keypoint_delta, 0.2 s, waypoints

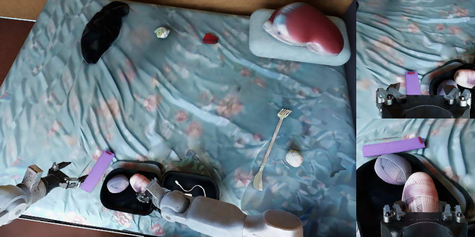R -155 1203 296, -48 77 42, 66 0 75, 67. L -380 1024 317, 37 74 56, 83 0 -55, 87. Camera 1251, 0 89 46, 100 0 0

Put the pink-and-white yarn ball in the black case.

R500499502518500522484500482 L500500500504500497496500503
